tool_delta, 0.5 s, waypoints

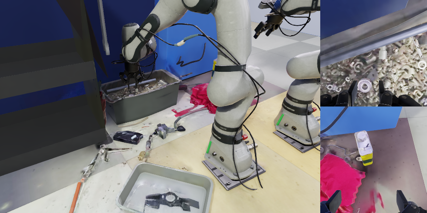R 563 341 1244, -19 88 43, 89 -2 45, 89. L -158 587 1115, -5 99 11, 99 3 17, 38. Camera 724, 0 54 84, 100 0 0

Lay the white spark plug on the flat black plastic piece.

L534530489506526501490
